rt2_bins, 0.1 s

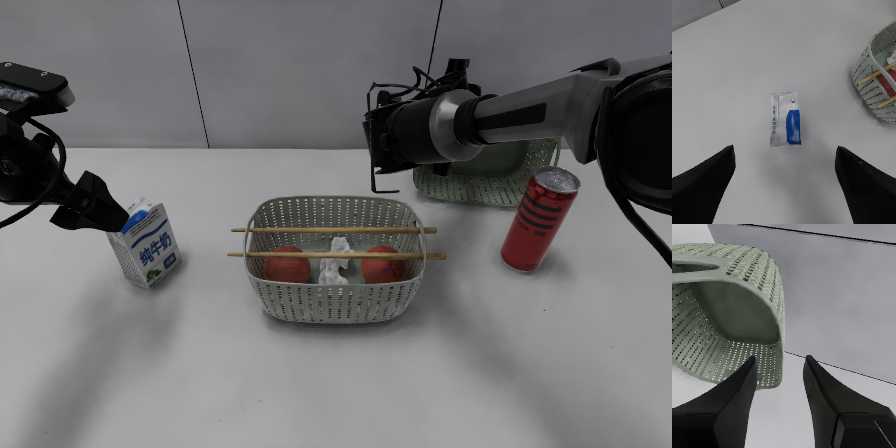R 535 -200 166, 77 -58 -27, 32 -3 95, 39. L 345 254 152, 43 -24 -87, -48 -88 0, 85. Camera 6 -13 446, 73 -1 -68, 0 -100 2

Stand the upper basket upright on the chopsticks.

0 128 128 128 128 128 127 153 128 128 128 128 128 128 39
